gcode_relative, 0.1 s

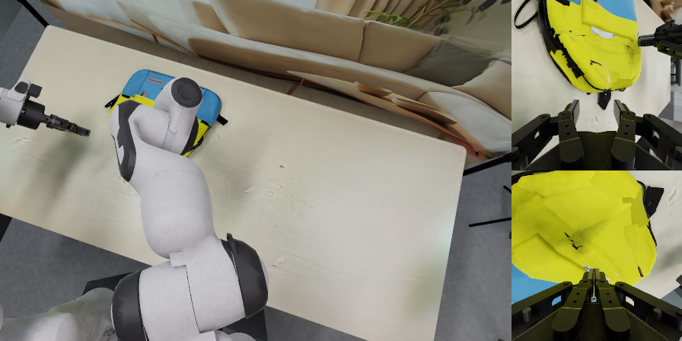R 608 216 118, 6 49 -87, -72 63 31, 1. L 497 425 127, 9 -73 -68, -10 -69 72, 47. Camera 324 -178 1003, 23 7 -97, 28 -96 0

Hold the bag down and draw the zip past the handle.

T1 G91 G1 X0.0 Y0.0 Z0.0 A0.0 B0.0 C0.0 S0.2
T2 G91 G1 X11.9 Y5.4 Z-1.2 A3.3 B-0.3 C-2.1 S47.2
